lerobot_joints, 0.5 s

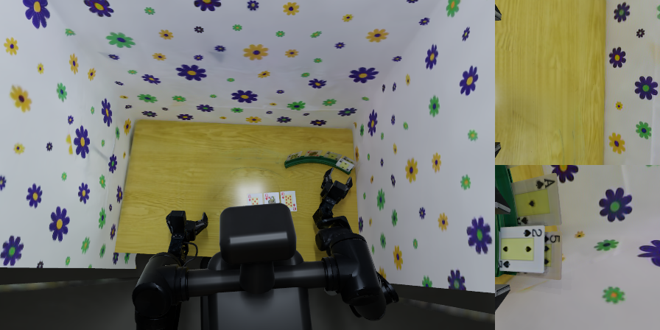R joints 24 -21 14 -91 -28 -16 -43, 365 -378 75, 80 -52 -31, -55 -84 0, 71. L joints 58 10 2 -142 7 30 -1, 244 223 149, 79 -11 -60, -12 -99 2, 107. Camera 20 12 1395, 30 -1 -95, -7 -100 -1
{"right_j1.pos": 23.8, "right_j2.pos": -21.2, "right_j3.pos": 14.0, "right_j4.pos": -90.6, "right_j5.pos": -28.1, "right_j6.pos": -15.9, "right_j7.pos": -43.2, "right_grip.pos": 67, "left_j1.pos": 58.1, "left_j2.pos": 9.8, "left_j3.pos": 2.2, "left_j4.pos": -142.4, "left_j5.pos": 7.2, "left_j6.pos": 30.3, "left_j7.pos": -1.3, "left_grip.pos": 100}

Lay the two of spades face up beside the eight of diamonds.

{"right_j1.pos": 17.6, "right_j2.pos": -21.8, "right_j3.pos": 12.9, "right_j4.pos": -85.4, "right_j5.pos": -30.8, "right_j6.pos": -13.9, "right_j7.pos": -40.1, "right_grip.pos": 66, "left_j1.pos": 58.1, "left_j2.pos": 9.8, "left_j3.pos": 2.2, "left_j4.pos": -142.4, "left_j5.pos": 7.2, "left_j6.pos": 30.3, "left_j7.pos": -1.3, "left_grip.pos": 100}
